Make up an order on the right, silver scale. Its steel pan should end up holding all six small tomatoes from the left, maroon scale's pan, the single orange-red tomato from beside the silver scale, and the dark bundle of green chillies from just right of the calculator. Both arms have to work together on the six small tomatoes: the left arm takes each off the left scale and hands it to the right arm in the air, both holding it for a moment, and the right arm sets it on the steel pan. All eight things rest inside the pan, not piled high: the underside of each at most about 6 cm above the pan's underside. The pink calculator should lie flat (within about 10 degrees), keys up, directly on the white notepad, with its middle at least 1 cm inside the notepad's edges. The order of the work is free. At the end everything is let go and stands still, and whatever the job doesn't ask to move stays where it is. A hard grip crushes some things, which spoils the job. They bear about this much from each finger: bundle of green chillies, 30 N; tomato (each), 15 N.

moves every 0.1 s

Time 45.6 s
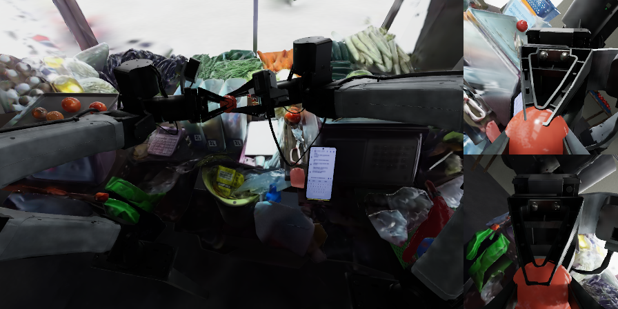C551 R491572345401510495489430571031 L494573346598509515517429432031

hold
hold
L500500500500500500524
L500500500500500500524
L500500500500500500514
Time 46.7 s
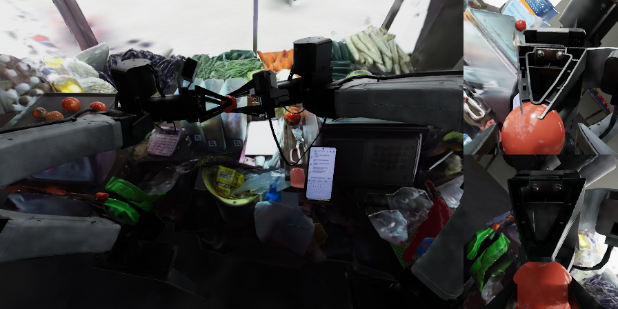C551 R492572346401510495489431572031 L491572346598509515517429432054

R554495502497506499500 L443497493500498502500
R566493501490517497500 L441501495498495506500
R568489499486526495500 L446505497496493509500
R562491498481533493500 L445507506495486514500
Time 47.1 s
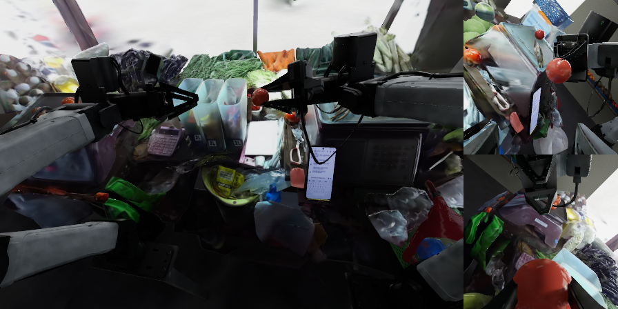C551 R510571349401513510500437578031 L473570348596513525527431432054

R559495504477538492500 L438510513494479519500
R559504509473542491500 L429514519492471524500
R561511512470544491500 L422520524489466527500
R564516513468545492500 L416524525487465529505
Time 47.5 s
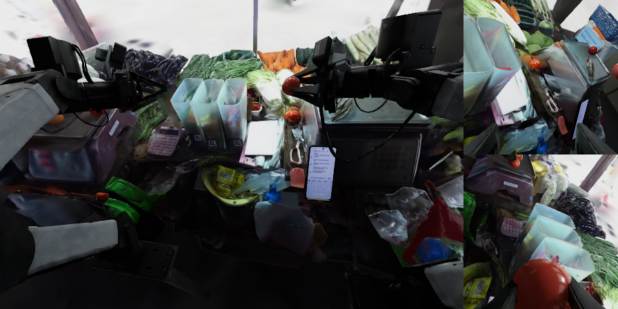C551 R529567351416527547531454583031 L449569358577533554562440449055

R566517514468546493500 L412524526485465530500
R569513517470547495500 L409522525484467531500
R570508517472547496500 L408520523483469531500
R573508519474548498500 L405519519480473531500
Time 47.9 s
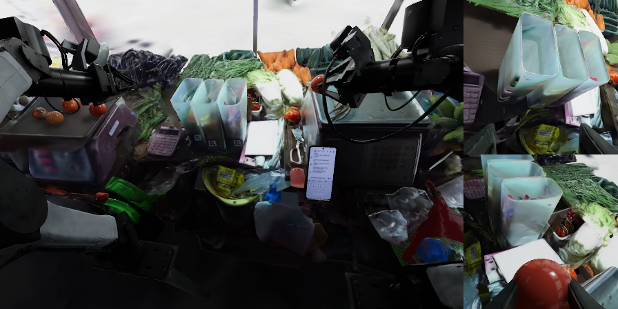C551 R546570356440546566561473574031 L425572369547555569587456476059

R574509520475548500500 L404518516478475531500
R574516525475548502500 L405517511475478529500
R575521527474548504500 L409517506474481528500
R570520525477546505500 L415516501474483525500
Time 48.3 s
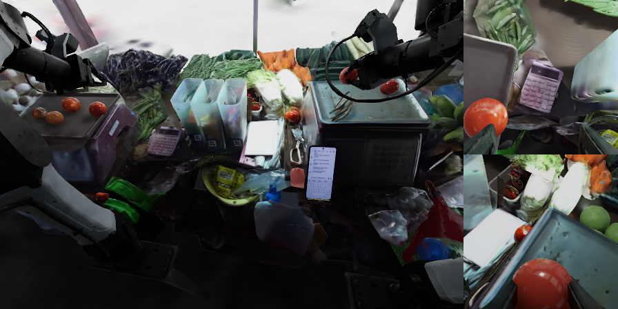C551 R567572366473563573589488544031 L396574379512576564598481504059

R566517522480544506500 L419516498474484523500
R555512515484537505500 L426518496476485520500
R548510511487532504500 L430521495477486518500
R537507506489525503500 L444527493481490513500
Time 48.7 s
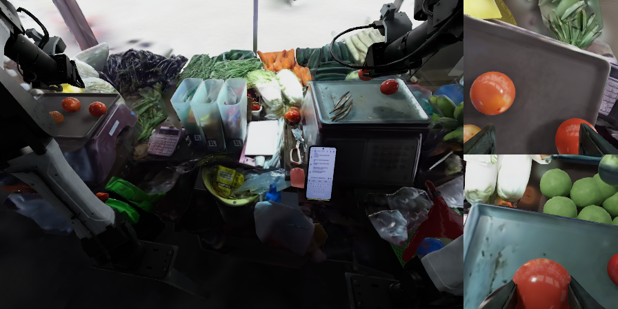C551 R585576375498575566600498505031 L371578386484586548598507521059

R530506503491519502500 L455530493485493509500
R524505500493515502500 L468530492489495505500
R521504499494512501500 L474525495493497503500
R515503497496509501500 L481515496496498502500
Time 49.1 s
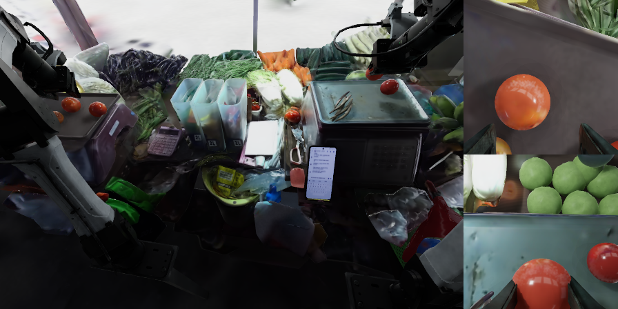C551 R590578376505579561600500492031 L363586386479589540596513523059

R511501497498505500500 L487510495497498502500
R508501496499503499500 L491508494497498501500
R508500497 L493508493497498501500
R508499498 L494508492496498500500
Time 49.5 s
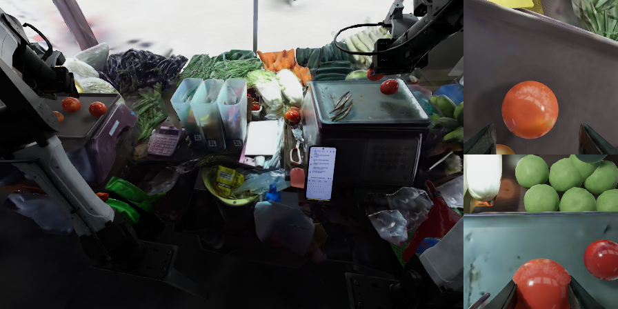C551 R591578376506580559599500489031 L361587387477588541596514523059

R507499498 L495508491496498500500
R506499498 L495506492497499500500
R504499498 L497506493497499499500
R501499499 L499504495
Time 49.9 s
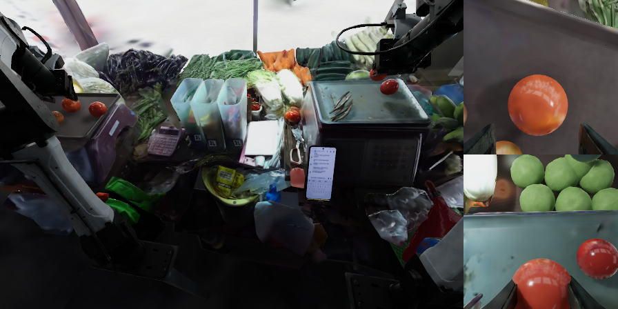C551 R593578376508580559599500487031 L359588385476589538596515524059

L501502498
L501502499
L501501500
hold
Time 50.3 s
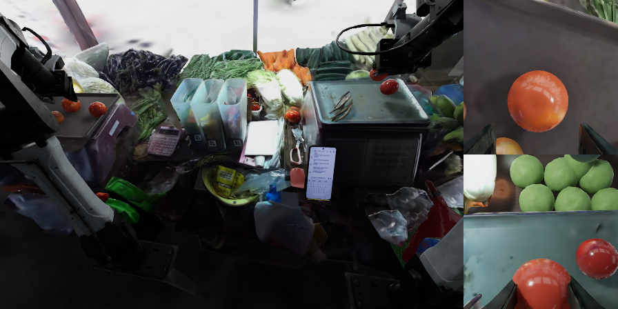C551 R593578376508580559599499487031 L360588385476590537596515524059

hold
R500510503 L498508505
R501520507 L495515509
R501529512 L493521512
R502528517 L492523514
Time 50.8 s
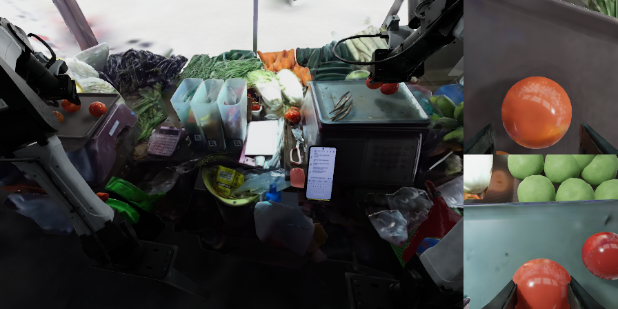C551 R593584376508582557599499487031 L359592386477590536596515524059

R502523519503500500500 L493517512502500501495
R502522520503500500500 L494510511502500502495
R502520516 L496503508503500502495
R501517513 L497499507503500502495
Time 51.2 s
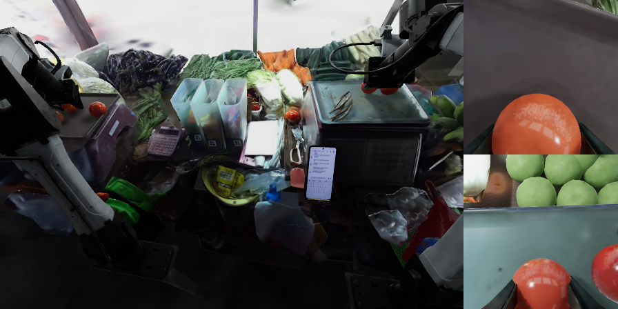C551 R594590379508581558599499487031 L357597388477590536596515524052

R501511510 L498499505
R501507508 L499499504
R501507507 L500499503
R501508506 L500499503
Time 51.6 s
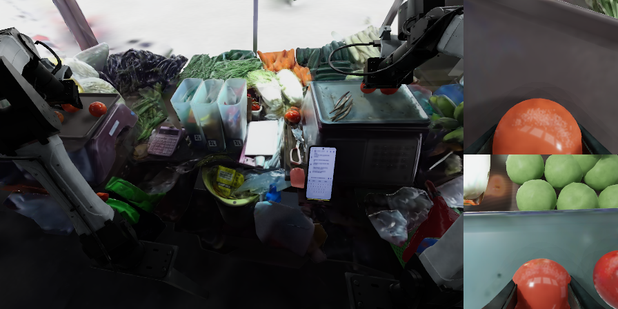C551 R594591380508580559599499487031 L357598389477590537596515524050

R501508505 L500498502
R501508504 L500497502
R500505502 L501498501
R500502501 L501498500
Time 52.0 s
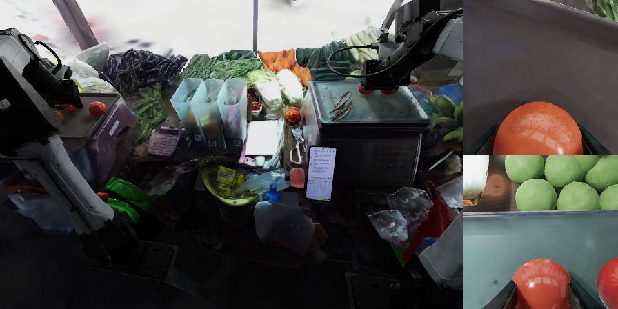C551 R594593381508581559599499487031 L357598389476590537596515524050

L500498500
L500497499
L501497499
L501498499
L500497499
L500498499
L500498499
L501498500
L501498500
L500498499
L500498499
L500498499
L501498500
L500498499
L500498500
L500498499
L501498500
R500501500500500500518 L500498500500500500495
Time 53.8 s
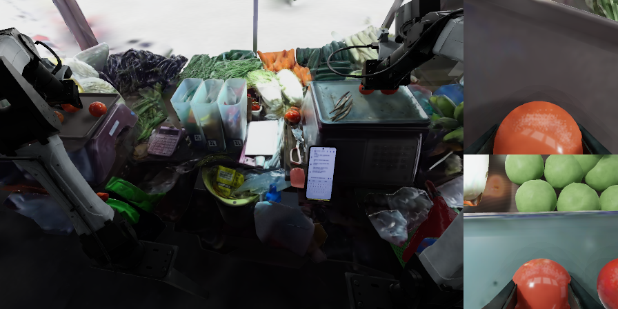C551 R594593381508580559599499487035 L357598389476590537596515524049

R500501500500500500518 L500499500500500500495
R500501500500500500511 L500499501500500500495
L499499501500500500495
R500495498 L499499501500500500495
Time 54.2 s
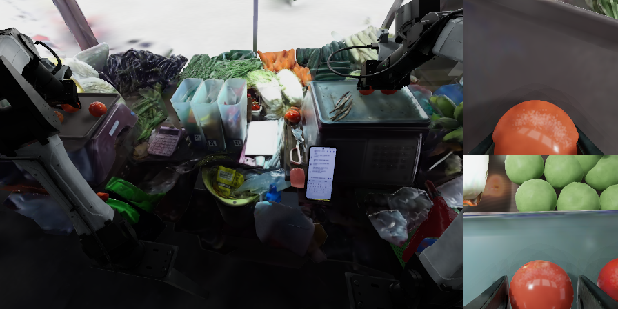C551 R594593381508580559599499487049 L357598389477590537596515524042

R499490496502499500500 L499499501500500500495
R499478492503498500500 L499499502501500500495
R498467488505497499500 L499500502
R495450481508495499500 L499501503
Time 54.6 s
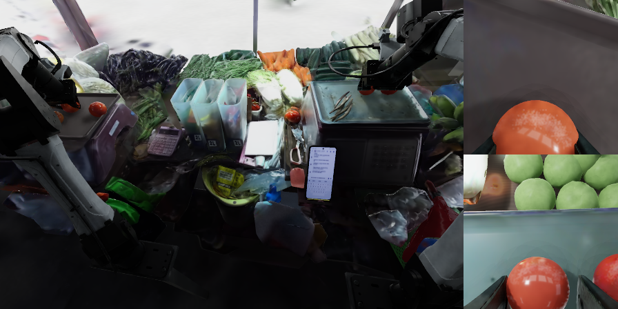C551 R594591380508580559599499487049 L357597389477590537596515524040

R490435476511492499500 L499501503
R477438471514484498500 L500490501501500501508
R465448468515478497500 L501480499
R453469468514471496500 L507459494503501501500
